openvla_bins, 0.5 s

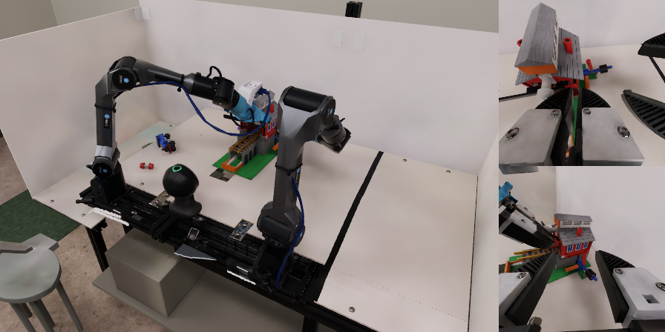R 132 -144 1130, -41 -30 86, 85 -47 24, 69. L 35 -142 1171, 45 24 86, 80 32 -51, 9. Camera 840, 0 -82 -57

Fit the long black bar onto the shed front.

128 128 128 128 128 128 190 126 127 129 128 135 133 20
